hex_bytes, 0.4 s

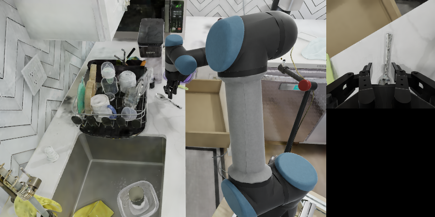R 47 757 885, 1 100 -2, -54 -1 -84, 35. Camera 814, 0 70 72, 100 0 0

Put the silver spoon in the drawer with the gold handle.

7F58038017EA800810949
